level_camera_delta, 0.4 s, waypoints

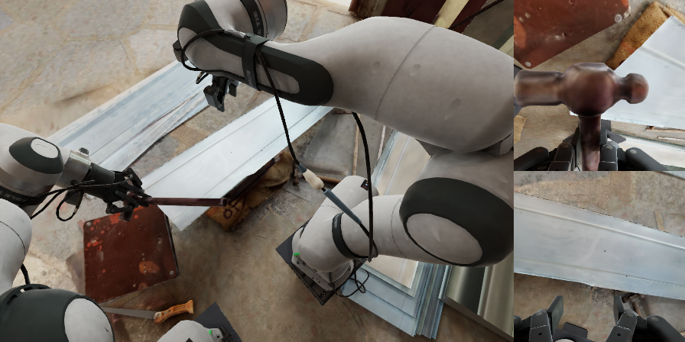R -81 526 473, -5 100 1, 50 2 86, 59. L -328 698 247, 58 81 -9, 16 -1 99, 23. Camera 1115, 0 90 44, 100 0 0

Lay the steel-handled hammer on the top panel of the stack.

R473494503495491489499 L533473533497492483477
